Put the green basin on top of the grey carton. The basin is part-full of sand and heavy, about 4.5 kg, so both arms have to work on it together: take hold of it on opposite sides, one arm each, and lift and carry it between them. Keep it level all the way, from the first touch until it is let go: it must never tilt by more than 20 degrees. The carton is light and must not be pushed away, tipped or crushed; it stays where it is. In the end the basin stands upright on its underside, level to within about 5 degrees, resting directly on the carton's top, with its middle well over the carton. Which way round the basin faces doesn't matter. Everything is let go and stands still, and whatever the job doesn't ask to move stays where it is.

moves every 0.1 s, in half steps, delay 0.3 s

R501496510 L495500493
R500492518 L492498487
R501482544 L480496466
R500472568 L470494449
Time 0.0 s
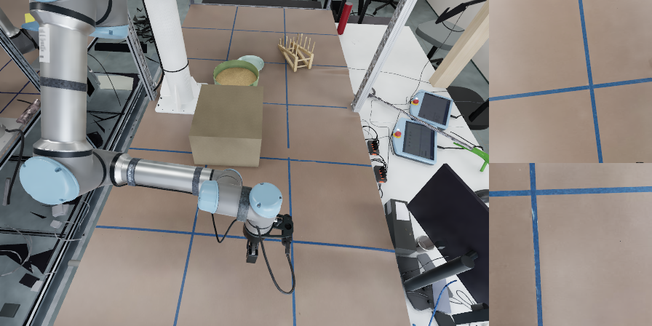C555 R509709310491600498491497400088 L563688734508600503482504402087

R501456607500496500500 L454490421500496500500
R503442637 L441488398500494500500
R502432669502490500500 L426484376498488500500
R503424691502488500500 L416484359498486500500
R503422707504482498500 L411484348498480502500
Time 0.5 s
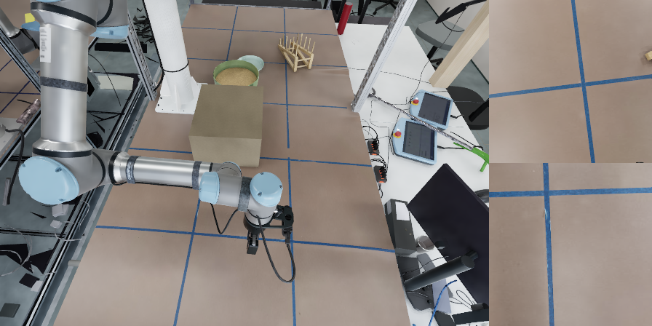C555 R509706318491600497492497400088 L559687728508600502483504402087

R502424717504480498500 L406484342496476502500
R501428724504476498500 L404484338496472502500
R502432727504474498500 L404484338496470502500
R504438731506470497500 L402486337496466502500
R504444731506468497500 L402486337496464502500
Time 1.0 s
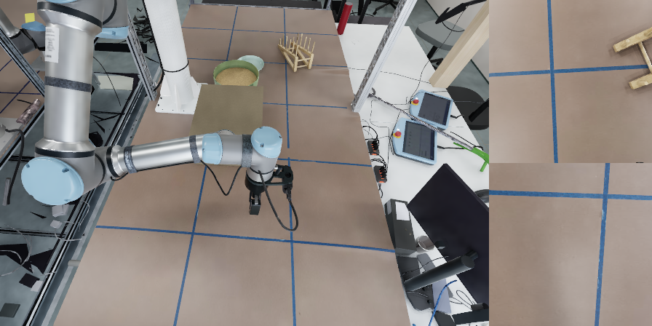C555 R510695346491600498499498400088 L548685707507600502491503400087

R504452733506466497500 L402488337496462502500
R502458733506464497500 L404490336494460503500
R503464735506464497491 L404490336494460503491
R503470737505462495491 L404492336494458503491
R503478737505462495485 L402494337494458503485
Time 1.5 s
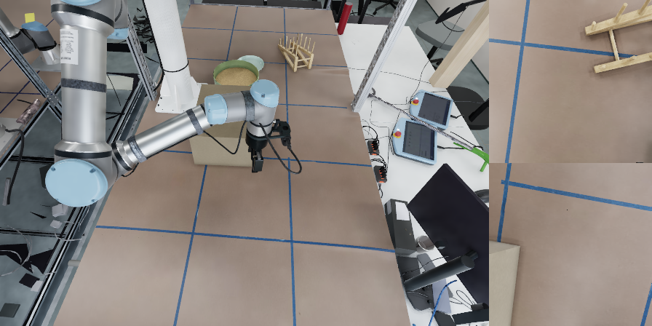C555 R511686380493600499514500401088 L533683683506600501508501400087

R503484737505462495485 L402494337494458503485
R503488737505462495487 L402496337494458503486
R503492739506464497488 L404496336494460503487
R503494739506466497487 L403498334494462501486
R503496739506466497487 L403500334494462501487
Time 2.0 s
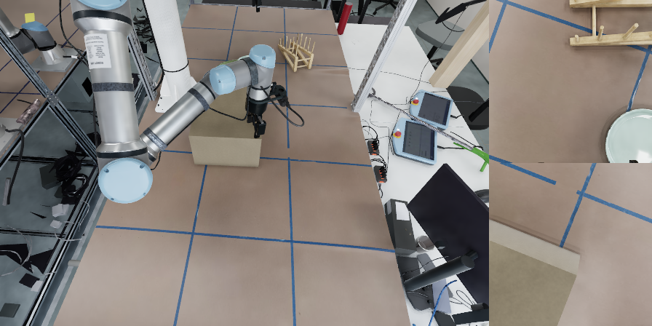C555 R512682415495600500533502406076 L519682658504600499529498404076

R503500739506468497487 L403504334496466500487
R503504737504470498488 L403506334496468502488
R503510737504474498489 L403510334496470502489
R503514737504478498490 L404512336496474502489
R503518737504482498492 L404518336496478500492
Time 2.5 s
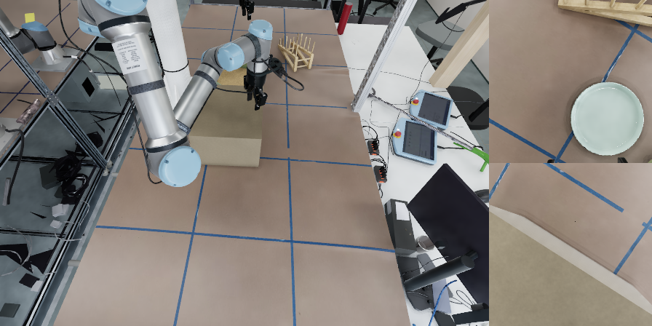C555 R513682451496600503550504413060 L505682633504600498548496412060

R503522737502484500493 L404520336496482500493
R502528733502488500500 L406526340498486500500
R504534729502492500500 L408530342498490500500
R501536709 L416534355
R501538693 L422536369
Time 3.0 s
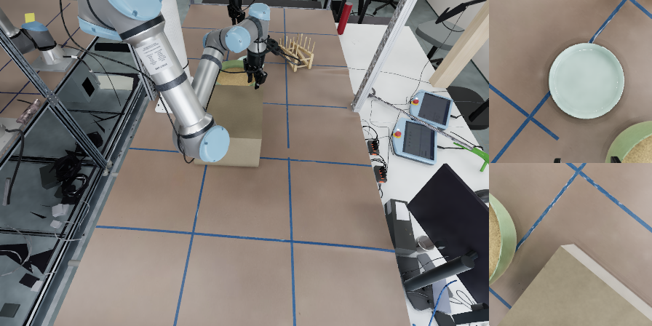C555 R514684486497600504559505420048 L491685609503600497559495419048

R502536663 L434534391
R501532637 L444532408
R500526603 L459526430
R501520576 L470520449
R500512548 L482512468
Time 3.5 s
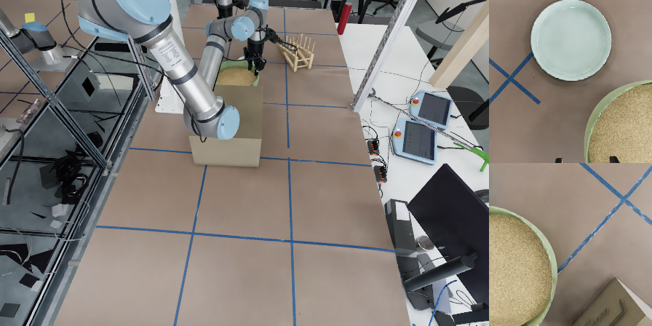C555 R514690516496600504561506421047 L478690588503600496561495421047

R502506530 L490508481
R500504516 L495504491
R501500510 L497502494
R501500506
hold
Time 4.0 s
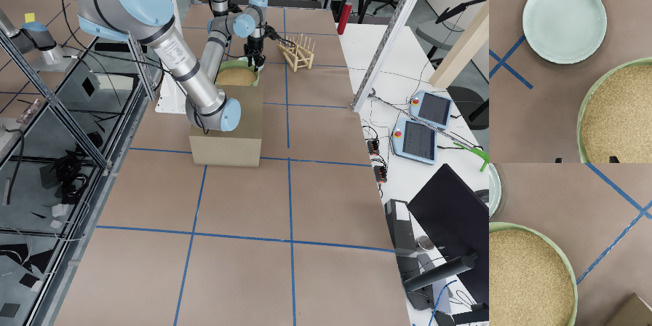C555 R514693527496600504561506421047 L474693581503600496562495421047

hold
hold
hold
hold
hold
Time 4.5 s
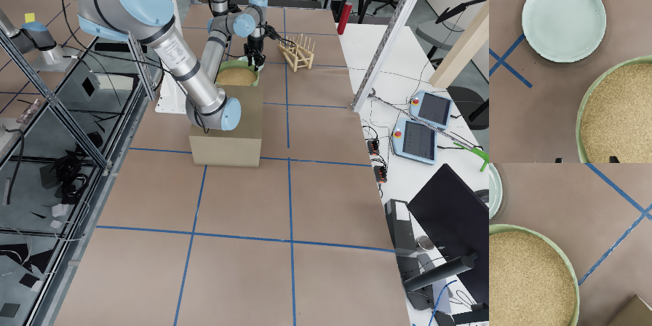C555 R514693528497600504562506421047 L474693580503600496562495421047

R498508496 L498508498
R496518497 L498518496
R489544493 L493542493
R487568490 L491566489
R485596490 L493592489
R485616492 L495614489
R489624495 L497620490
R492624497 L499622492
R494614499 L502612496
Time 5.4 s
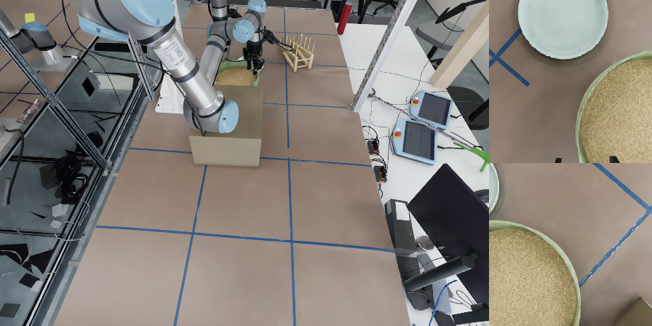C555 R513700528497600505562506421047 L473700579503600496562495421047

R494604499 L502602498
R496588498 L502586498
R496576498 L502574500
R498558498 L502556500
R498544496 L500540500
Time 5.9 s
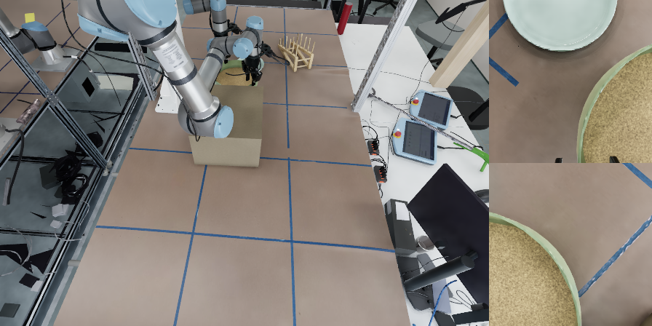C555 R512717528497600505562506421047 L473717577503600496562495421047

R500528496 L500526500
R500518496 L500516500
R500512496 L500508500
R500508496 L500504502
R500506496
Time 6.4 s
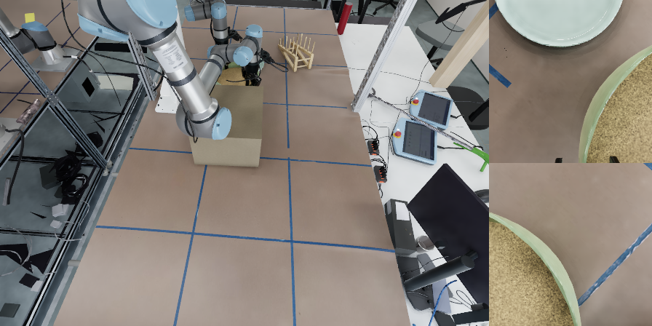C555 R512725529497600505562506421047 L473725577503600496562495421047

R500504496
R500502496
hold
hold
hold
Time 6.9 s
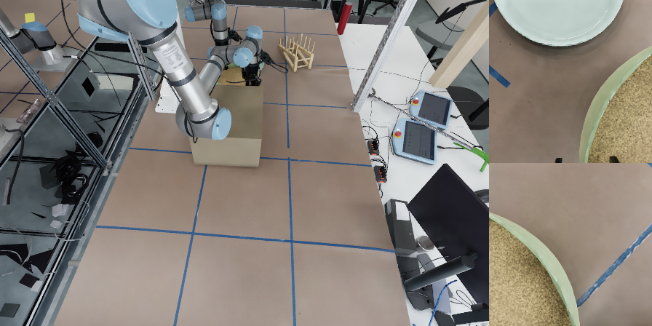C555 R512726528497600505562506421047 L473726577503600496562495421047

hold
hold
R500498502500500500460 L500500498500500500460
R500498502500500500460 L500500498500500500460
R500498502500500500460 L500500498500500500460
hold
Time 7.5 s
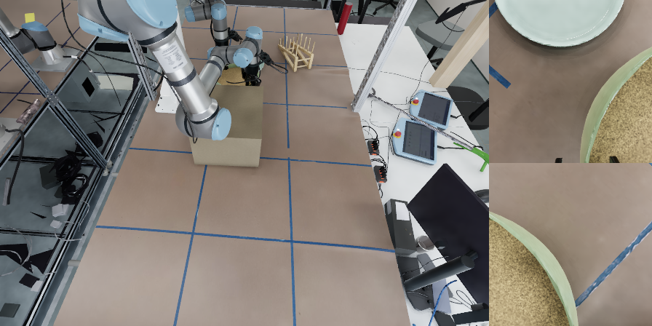C555 R511726528497600504561506421047 L473726577503600496562495421047

R500498502500500500470 L500500500500500500468
R500498502500500500485 L500500500500500500483
R500498502500500500493 L500500498500500500490
R500498502500500500493 L500500498500500500490
R500498502500500500493 L500500498500500500490
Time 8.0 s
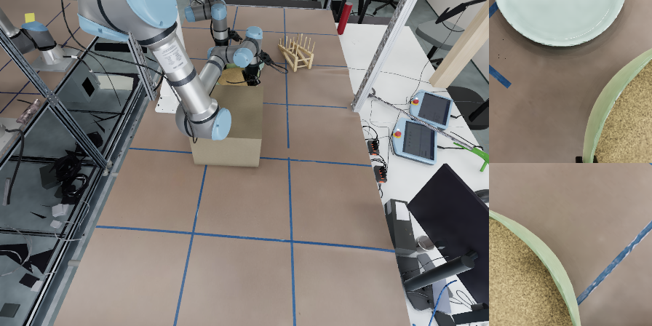C555 R511726528496600504561505421008 L473726577503600496562495421010

L500498500
L500498500
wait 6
L500498498
R500496502 L502496498
R500496502 L502496498
R498494502 L502494498
R498494502 L502494498
R498494502 L502494496
R498492502 L502494496
R498492502 L503492496
R498492504 L503492496
R498492504 L503492496
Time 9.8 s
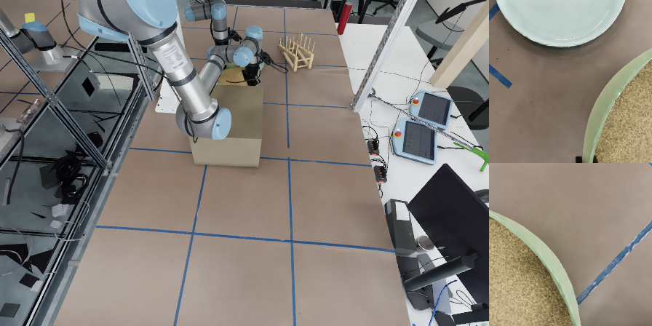C555 R511726528496600504561505421008 L473725578503600497562496421010

R498492504 L503492496
R498490504 L503492496
R498490504 L503492496
R500490504 L505492495
R500490504 L505492493
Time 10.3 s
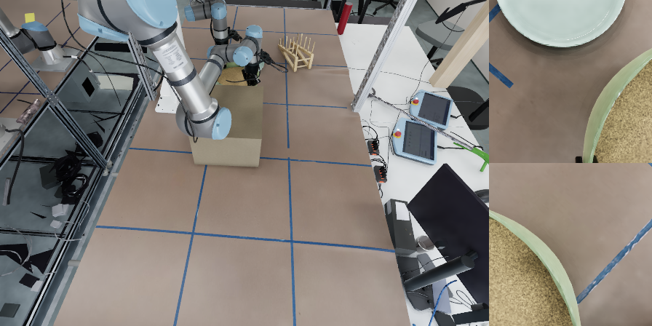C555 R511725528496600503561505421007 L473725578503600497562496421010

R500490504 L505490493
R500488504 L503488494
R498488504 L503488494
R498486504 L503486494
R498484504 L503484494
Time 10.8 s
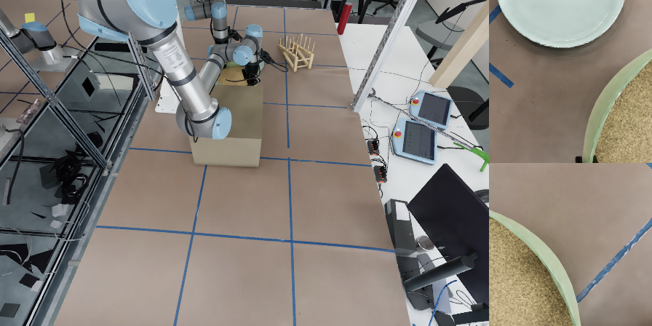C555 R511724528496600503561505421007 L473724578503600497562496421010

R498480504 L503480494
R498476504 L503476494
R498470504 L503470494
R500466502 L503466494
R500460502 L503462494
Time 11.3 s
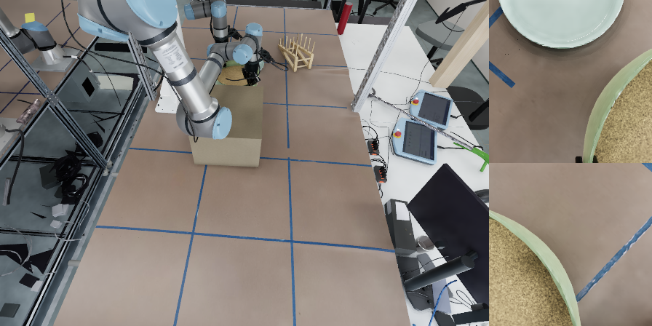C555 R511723528497600503561505421007 L473723578503600497562496421010

R500456502 L503458492
R500452500 L503454492
R500450500 L503450492
R500450500 L503450492
R500452500 L503450492
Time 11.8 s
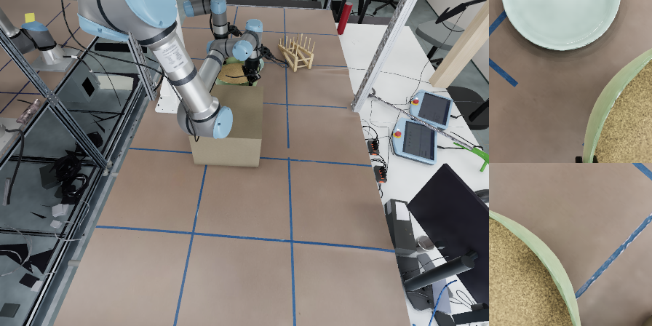C555 R511718528496600503561505421007 L473718577503600497562496421010

R500458500 L503458492
R500464500 L503464494
R500472500 L503472494
R500478500 L503478494
R500484500 L503484494
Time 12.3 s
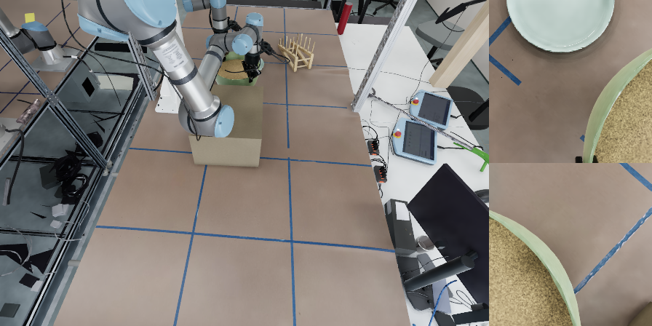C555 R511711527496600503561505421007 L473711577503600497562496421010

R498490502 L502490496
R498492502 L502494496
R498494502 L502496496
R500496502 L503496496
R500496502 L503496496
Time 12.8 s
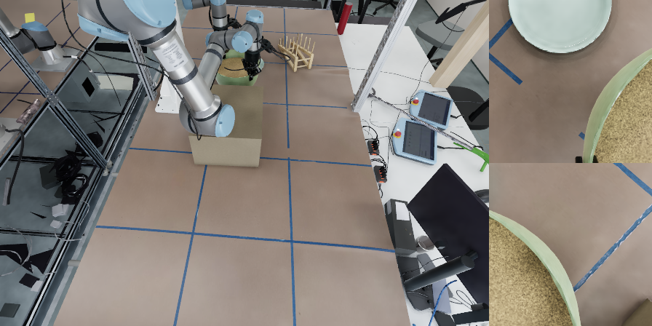C555 R511709527496600503561505421007 L473709577503600497562496421010

R500496502 L503496496
R500496502 L503496496
R500496502 L503498496
L502498496
L502498496
L502498496
L502498496
R498494502 L503494496
R496492500 L505492495498502498490
R494486501502504500493 L508486497498506500490
R494480499502506500493 L510480497498508500490
R492470497502508500493 L512470499498510500490
R489462493502510500493 L512460499498510498490
R487452492502514500493 L514450498498512498490
R485444490502516500493 L516442500498514498490
R482438488500516500493 L518436500498516498490
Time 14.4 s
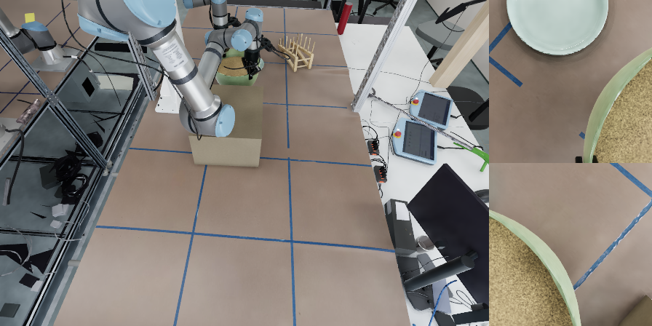C555 R511706526497600504560505420008 L473707577502600497559496420010

R482434488500518500493 L520430500498518500490
R482430488500518500493 L520428500498518500490
R482428488502518500493 L520428500498518500490
R482428486502518500493 L520428498498518498490
R480428484502518500493 L519428494498518498490
